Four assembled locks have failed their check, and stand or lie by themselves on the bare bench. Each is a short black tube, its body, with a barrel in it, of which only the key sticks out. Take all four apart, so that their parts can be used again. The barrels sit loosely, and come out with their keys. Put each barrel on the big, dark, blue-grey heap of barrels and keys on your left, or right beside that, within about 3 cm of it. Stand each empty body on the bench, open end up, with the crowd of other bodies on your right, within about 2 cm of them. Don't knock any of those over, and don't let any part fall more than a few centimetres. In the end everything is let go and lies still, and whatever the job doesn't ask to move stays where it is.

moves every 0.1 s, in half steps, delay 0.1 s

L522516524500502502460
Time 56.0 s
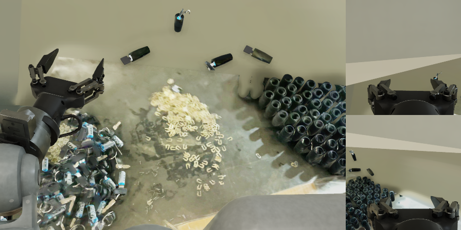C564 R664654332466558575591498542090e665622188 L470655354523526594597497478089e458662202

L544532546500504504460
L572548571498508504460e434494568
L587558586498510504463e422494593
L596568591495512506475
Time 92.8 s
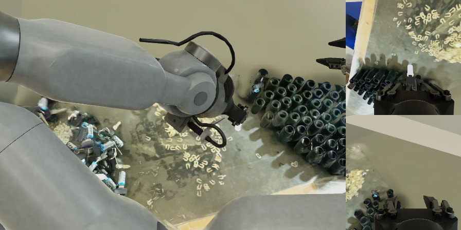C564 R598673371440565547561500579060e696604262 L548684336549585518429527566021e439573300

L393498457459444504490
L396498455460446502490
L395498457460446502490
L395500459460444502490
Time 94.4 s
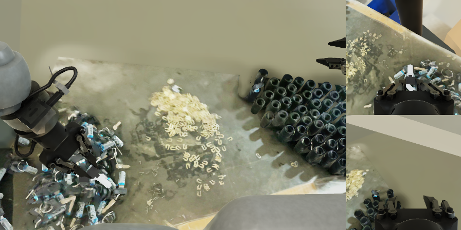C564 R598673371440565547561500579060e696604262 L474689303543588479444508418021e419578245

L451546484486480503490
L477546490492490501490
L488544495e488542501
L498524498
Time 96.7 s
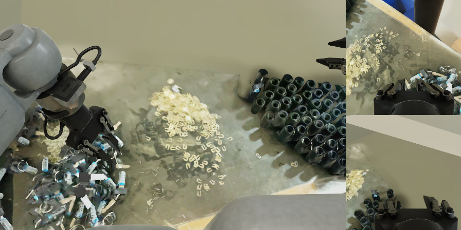C564 R598673371440565547561500579060e696604262 L489690316544587479448506415024e417621251

L647486585541550490500e546578618
L624488577545552488500
L610490568547552488500
L603492561547554488500
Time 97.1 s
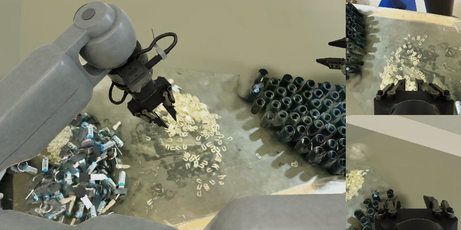C564 R598673371440565547561500579060e696604262 L517689335545589491424533444023e426638274

L594494552547556488500e526510550
L586494550547554488500e519498540
L572496545547554490500
L573496541547554488500
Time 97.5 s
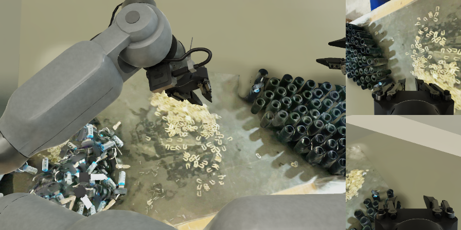C564 R598673371440565547561500579060e696604262 L535688347551586504415552494023e432640284

L567498538547552488500
L557500535547554490500
L551502535549558492500e495398554
L554504531551560492500e510448545
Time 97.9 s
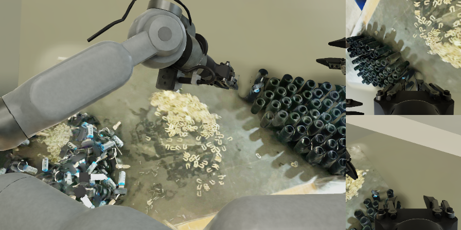C564 R598673371440565547561500579060e696604262 L550686356562577512426553542023e431630292

L544504524541550494500e515474535
L535504517531538495500
L517502514516518497500
L504502504
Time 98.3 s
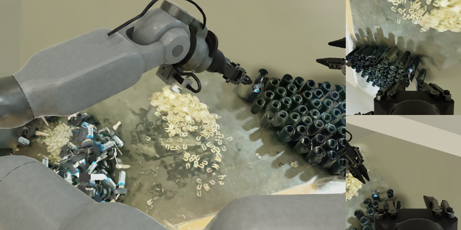C564 R598673371440565547561500579060e696604262 L558687361569571511447540575023e433623298

hold
hold
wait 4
L518514500
L534532501
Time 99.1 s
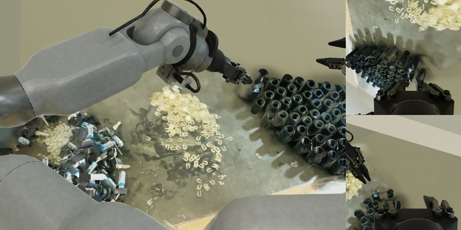C564 R598673371440565547561500579060e696604262 L559687362569571511448539576023e434623299

L536540499
L528536500e521484532
L518522504498498500492e513470529
L506516503500500502492
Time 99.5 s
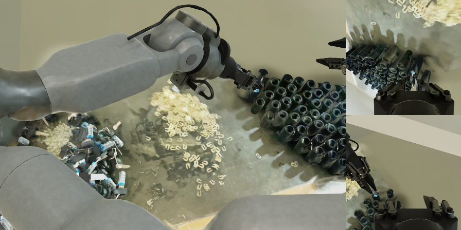C564 R598673371440565547561500579060e696604262 L566693362570571511448540576022e438624304

L502508502500500502480
L500504500500500502484
L500496500500500500493e501470510
L500488500e501462512
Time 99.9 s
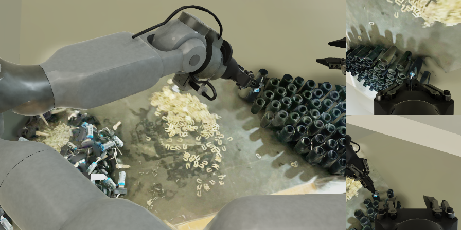C564 R598673371440565547561500579060e696604262 L566694362570571511448539576003e439622306

L498474500
L500460498
L500452500
L500450500e496456504
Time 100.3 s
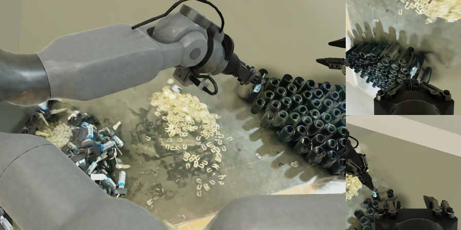C564 R598673371440565547561500579060e696604262 L566689362569571511448539576003e439616307

L500470500e499464506
L498492500
L500504498
hold
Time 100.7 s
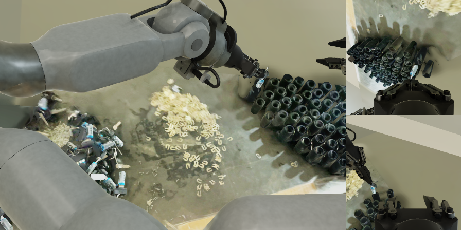C564 R598673371440565547561500579060e696604262 L566683362570571511448539576003e438611307

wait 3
L471494485490486503498
L442488471479474506498
L412476452473464508498
L395470441467454509498e437458414
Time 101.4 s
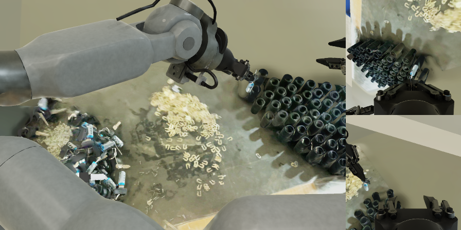C564 R598673371440565547561500579060e696604262 L557683358565575513436545563003e433609301

L385476434465452511498e440458404
L385486434465452511498
L381494433463450511498
L383496436463450511498
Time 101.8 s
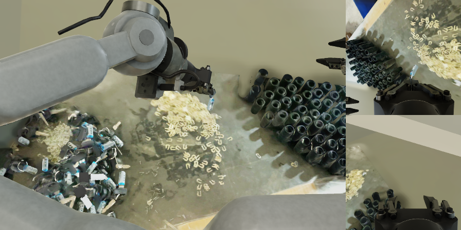C564 R598673371440565547561500579060e696604262 L532679345554583513416551521003e421603281

L383496438465450511498
L381496437465448511498
L381496437463448511498
L381498439463450511498
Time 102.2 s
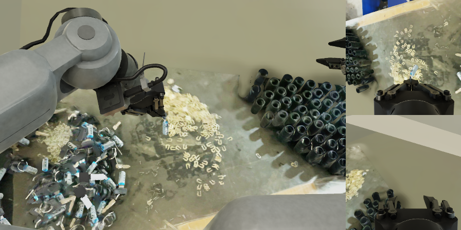C564 R598673371440565547561500579060e696604262 L507679331542590507413542473003e416603259

L380506443465450511498
L380512445465448511498
L390522450467450511498
L400528455469454509498
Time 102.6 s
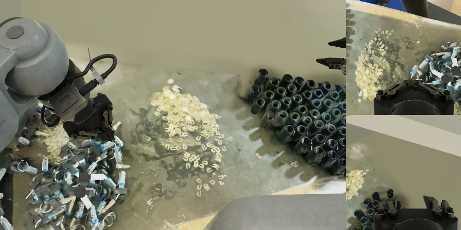C564 R598673371440565547561500579060e696604262 L482681318534594495428523434003e415606242

L413534458471460508498
L421536461473464508498e502484478
L442542471480474504498e501480490
L456548480488482505498
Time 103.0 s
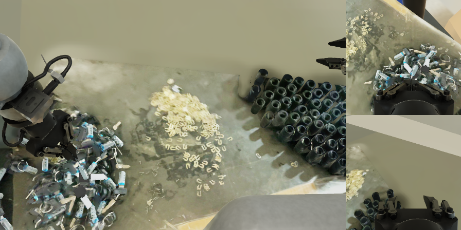C564 R598673371440565547561500579060e696604262 L465688309531594485448504414003e416606236

L477548490494490503498
L493544493
L498524498
L497510494
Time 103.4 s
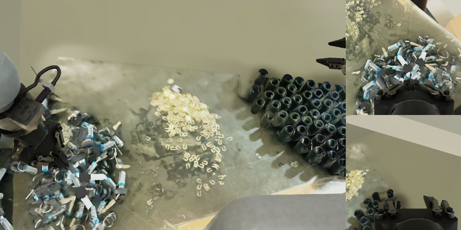C564 R598673371440565547561500579060e696604262 L461696308531594484454500411003e416605236

L499506492
L499506492
L499506492
L497506492
L499506492
L499506492
L499506492498502500522
L499506492498502500522
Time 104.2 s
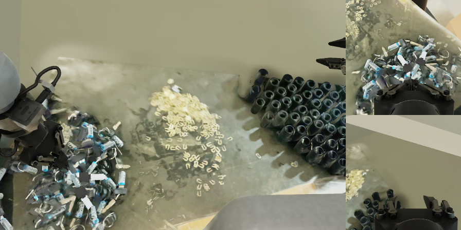C564 R598673371440565547561500579060e696604262 L461697308531594484454500411005e416605236

L496474496500500500516
L494442501
L480416502502484496500
L466404497503470494500
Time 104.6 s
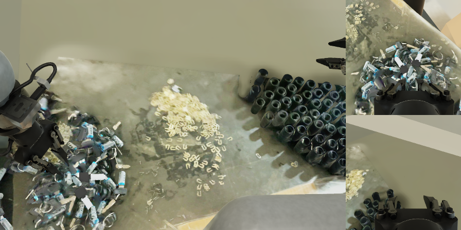C564 R598673371440565547561500579060e696604262 L460690306532593483456499410023e416604233

L460420497503470494537
L464442497500476496537
L478472498500486500526
L492492501502496502508
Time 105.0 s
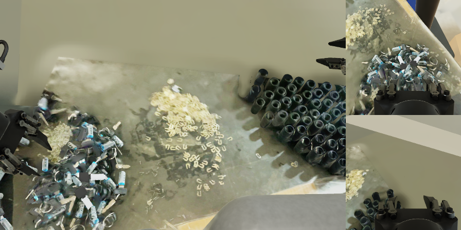C564 R598673371440565547561500579060e696604262 L454675305538592490473500404056e418599224

hold
hold
hold
hold
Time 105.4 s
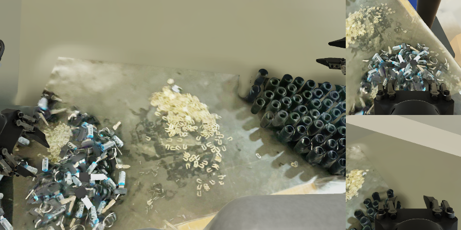C564 R598673371440565547561500579060e696604262 L453675305537592490474501403060e419598223

hold
hold
hold
hold
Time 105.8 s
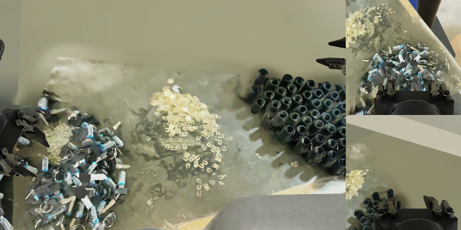C564 R598673371440565547561500579060e696604262 L453675305537592491474501403060e419598223

hold
hold
hold
hold
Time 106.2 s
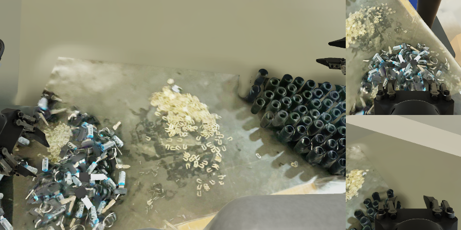C564 R598673371440565547561500579060e696604262 L453675305537592491474501403060e419598223

hold
hold
hold
hold
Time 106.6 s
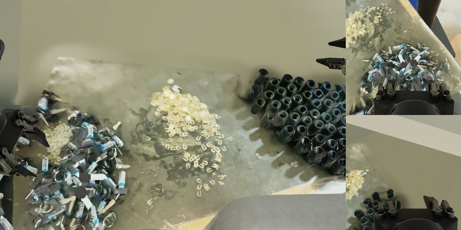C564 R598673371440565547561500579060e696604262 L453675305537592491474501403060e419598223

done
